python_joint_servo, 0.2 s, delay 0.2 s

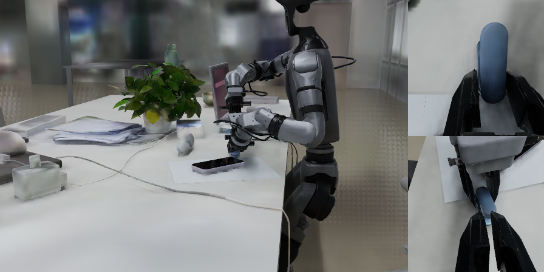R joints -63 -53 58 -22 40 39 45, 213 -1 102, -14 64 -75, 98 19 -2, 8. L joints -2 28 -15 -33 11 44 -55, 207 39 25, 29 -72 -64, -92 -39 3, 28. Camera 25 1381 373, 20 -95 -22, -98 -21 0
right.servo_j([-1.102, -0.919, 1.006, -0.390, 0.698, 0.688, 0.787])
right.gripper.move(0.008)
left.servo_j([-0.030, 0.497, -0.261, -0.575, 0.198, 0.770, -0.956])
left.gripper.move(0.028)

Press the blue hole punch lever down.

right.servo_j([-1.196, -0.737, 0.946, -0.125, 0.749, 0.780, 0.718])
left.servo_j([-0.217, 0.540, -0.101, -0.372, 0.095, 0.705, -1.064])
left.gripper.move(0.000)
